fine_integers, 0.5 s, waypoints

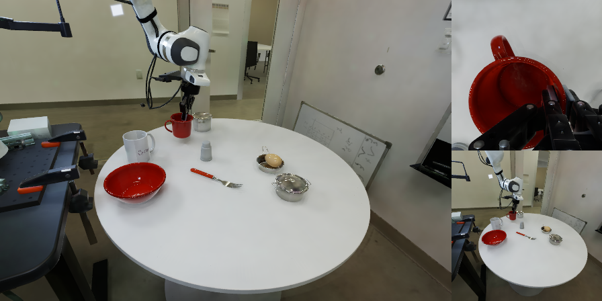R 559 265 92, -20 8 -98, 58 81 -5, 9. Camera 327 -602 440, 39 78 -49, 90 -42 5
55856,26490,9178,-9002,-27787,-202,924

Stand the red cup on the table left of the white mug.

56434,26356,6681,-9219,-28227,240,1
